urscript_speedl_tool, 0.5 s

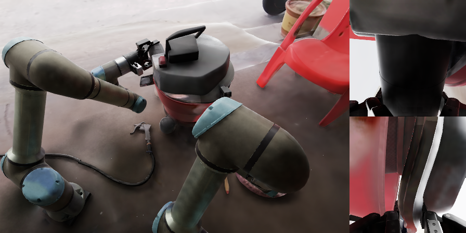R 193 680 633, -12 1 99, -9 -100 0, 30. L -77 660 867, 80 -1 60, 5 100 -5, 74. Camera 975, 0 81 59, 100 0 0

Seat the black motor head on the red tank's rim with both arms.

speedl(in_tool([0.003, 0.000, 0.003, 0.02, 0.00, -0.02]), a=5) # right
rq_move(254) # right
speedl(in_tool([-0.004, 0.008, 0.000, 0.00, 0.01, -0.03]), a=5) # left
rq_move(159) # left
